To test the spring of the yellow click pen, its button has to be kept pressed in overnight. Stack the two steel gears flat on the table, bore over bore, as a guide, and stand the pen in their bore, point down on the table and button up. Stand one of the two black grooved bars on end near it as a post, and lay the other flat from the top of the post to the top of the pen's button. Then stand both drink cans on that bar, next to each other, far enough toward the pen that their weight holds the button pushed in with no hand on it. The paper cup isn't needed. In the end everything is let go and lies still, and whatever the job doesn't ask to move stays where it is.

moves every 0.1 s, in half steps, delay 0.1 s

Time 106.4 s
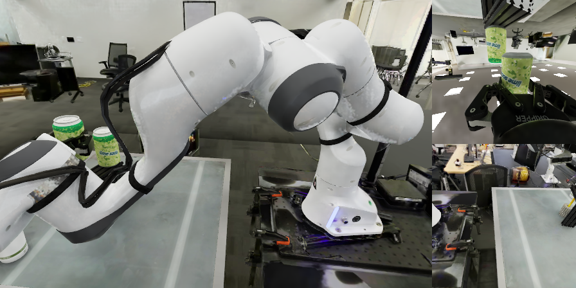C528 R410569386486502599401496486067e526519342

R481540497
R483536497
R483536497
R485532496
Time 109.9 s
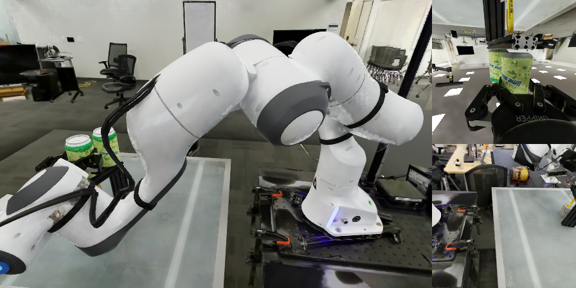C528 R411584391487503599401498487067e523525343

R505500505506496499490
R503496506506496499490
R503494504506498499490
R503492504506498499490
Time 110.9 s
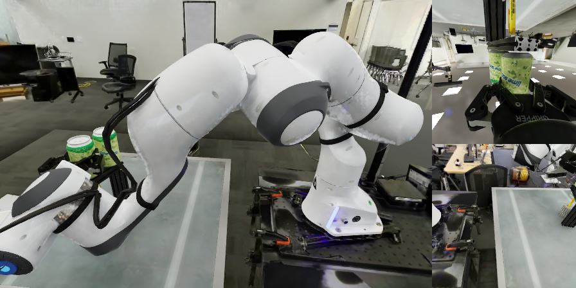C528 R411584392486501599401499486067e523525343

R504496497
R503496495
R502498498
R502498500
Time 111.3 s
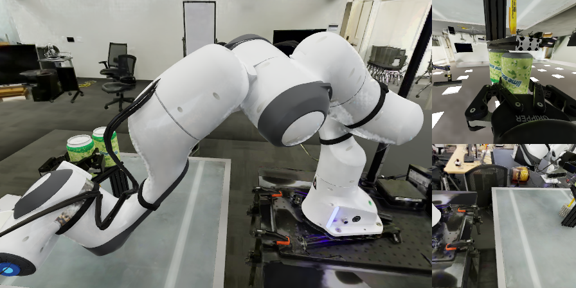C528 R411584392485500599401499485067e523525343

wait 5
R502502500
R502506500
R502510502
R504514501500500498490
R502514502
R502514500
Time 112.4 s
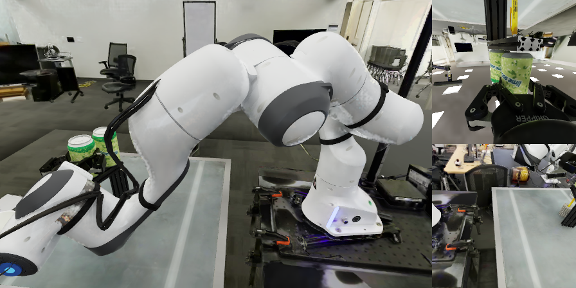C528 R412584392485499599401500485067e523525342

R500512498
R497510496
R497510496500500498522
R497510494500498498522
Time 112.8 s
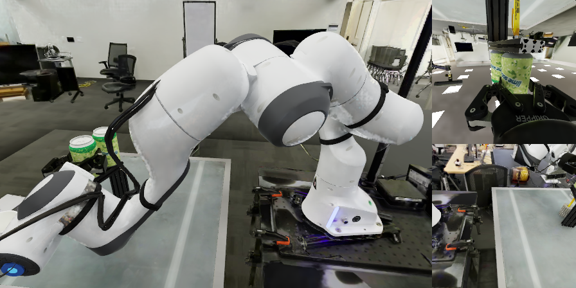C528 R412585393486499599401500486067e523525342

R497508496500500498522
R497510496500500498515
R498510498500500498506
R498510498
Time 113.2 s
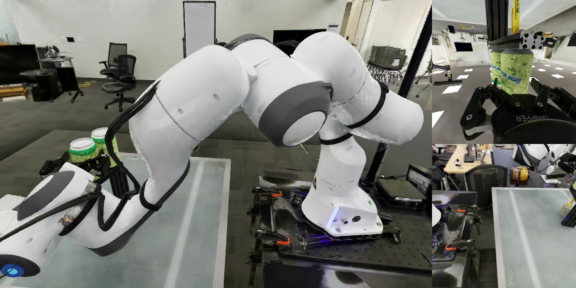C528 R412585392485499599401500485088e523525342

R498510498
R498508500
R498506502
R498504502
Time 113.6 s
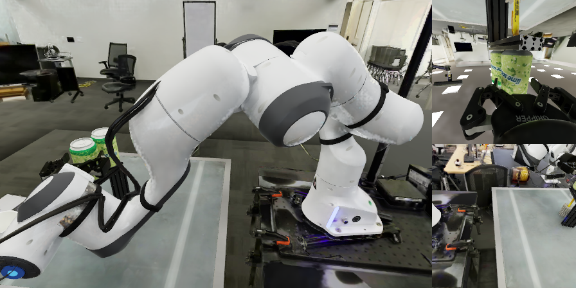C528 R412585392485499599401500485088e523525342

R496504503
R496502503
R497500492
R499498484
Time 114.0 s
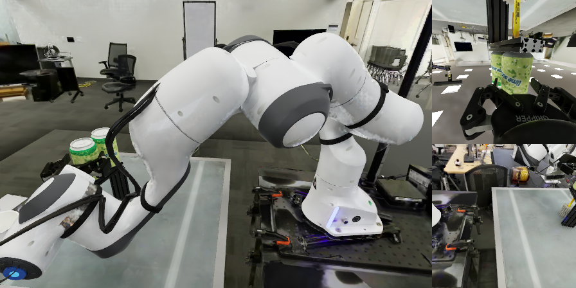C528 R412586392485499599401501485088e523525342

R502496463
R507494448
R513492431
R516492426
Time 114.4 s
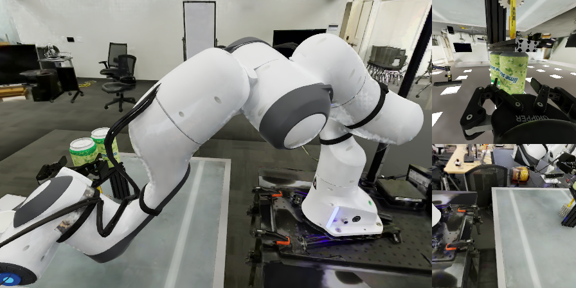C528 R411586387484500599401500484088e523526341

R517494434
R517496442
R516496453
R514496461
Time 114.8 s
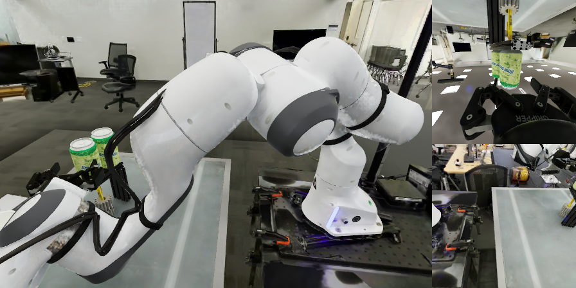C528 R413585378483500599401500483088e524528339

R513496467
R513496471
R512498478
R512498478
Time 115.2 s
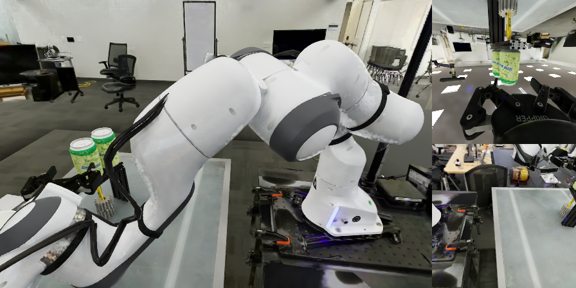C528 R413584375483499599401500483088e525529338

R514498477
R514498475
R514498475
R513498480
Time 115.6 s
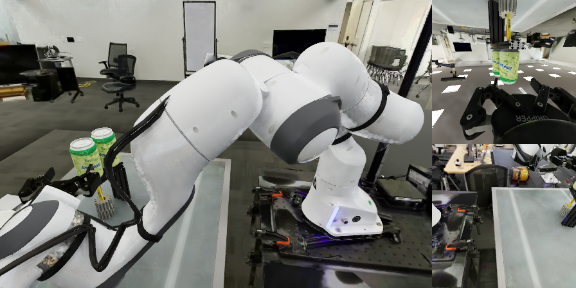C528 R413584372483499599401500483088e525530337

R514498485
R512498490
R513498492
R513498492
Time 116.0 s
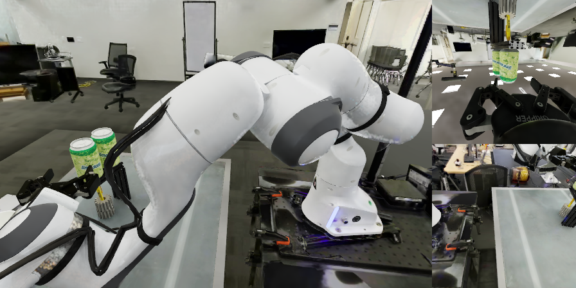C528 R413584371483499599401500483088e525530337

R513500492
R511498492
R507498493
R502498498
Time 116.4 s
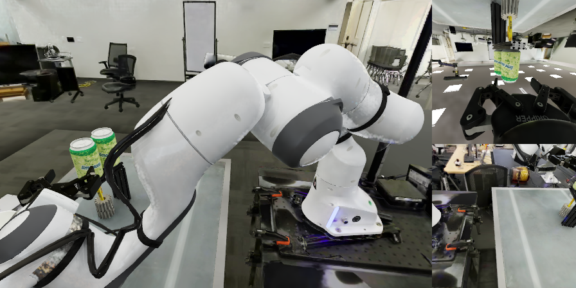C528 R415584371485500599401501485088e525531336

hold
R499498504
R499498504
hold
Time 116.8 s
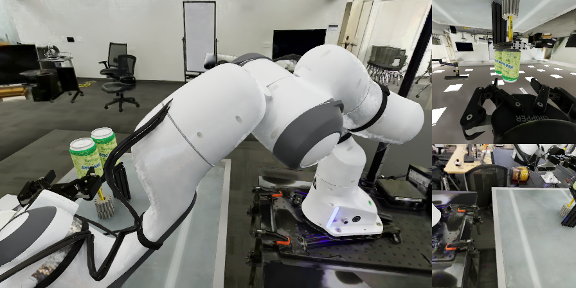C528 R415584371485499599401501485088e525531336

hold
hold
hold
hold
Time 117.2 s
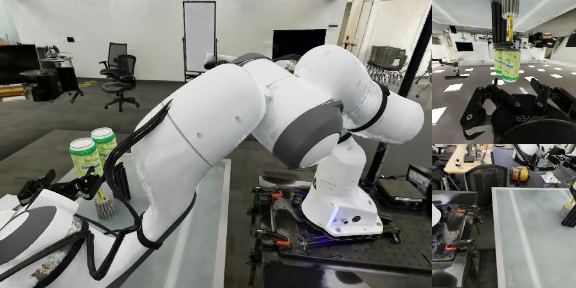C528 R415584370485499599401501485088e525531336

hold
hold
hold
hold
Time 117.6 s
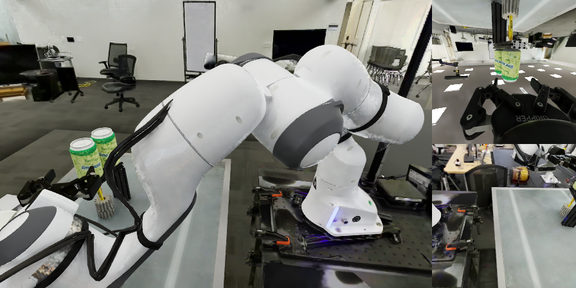C528 R415584370485499599401501485088e525531336

hold
hold
hold
hold
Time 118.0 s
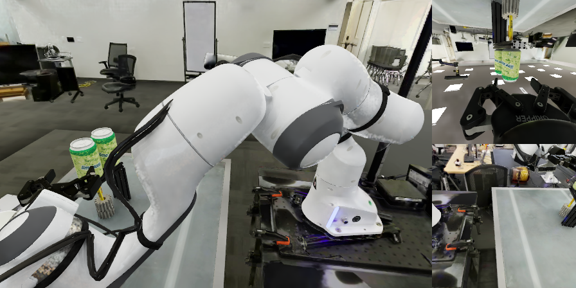C528 R415584370485499599401501485088e525531336

done
